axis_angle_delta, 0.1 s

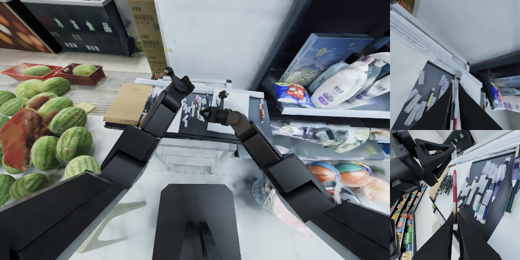R 561 -9 81, 49 77 -41, 38 -61 -69, 8. L 698 52 119, 79 -36 -49, 11 -72 69, 10. Base. Camera 219 26 531, 48 0 -88, 1 -100 1

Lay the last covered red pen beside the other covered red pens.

right gripper: 0.2
left position: -0.4 -0.2 -0.2; rotation: 0.40 0.85 -0.35 0.2; gripper: 0.6
base: 0.0 0.0 0.0
